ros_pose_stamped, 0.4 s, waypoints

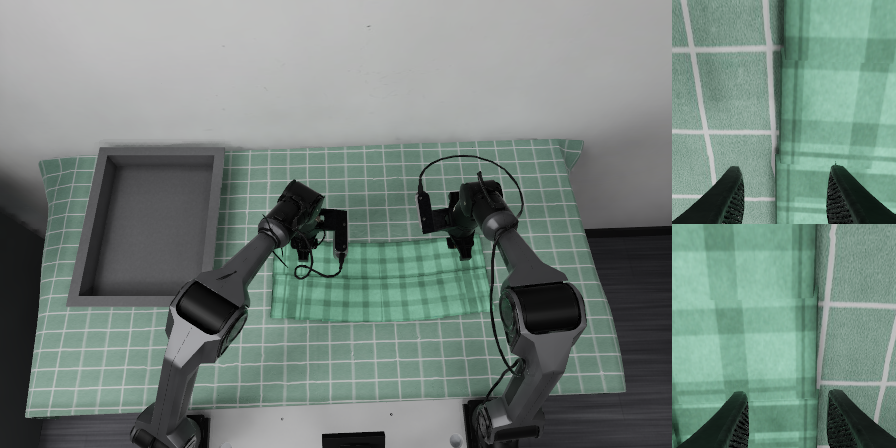R 377 -268 54, 5 -1 -100, 100 4 5, 35. L 392 51 54, 9 3 -100, -99 5 -9, 35. Camera 13 3 1046, 38 -2 -93, -5 -100 0
right_pose: {position: {x: 0.3769, y: -0.2680, z: 0.0540}, orientation: {x: 0.693, y: 0.721, z: 0.014, w: 0.020}}
right_gripper: {position: 0.0347}
left_pose: {position: {x: 0.3919, y: 0.0510, z: 0.0543}, orientation: {x: -0.687, y: 0.725, z: -0.019, w: 0.042}}
left_gripper: {position: 0.0347}

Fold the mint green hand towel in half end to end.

right_pose: {position: {x: 0.3822, y: -0.2592, z: 0.0146}, orientation: {x: 0.680, y: 0.733, z: 0.009, w: 0.009}}
right_gripper: {position: 0.0355}
left_pose: {position: {x: 0.3923, y: 0.0394, z: 0.0160}, orientation: {x: -0.673, y: 0.739, z: -0.009, w: 0.019}}
left_gripper: {position: 0.0346}
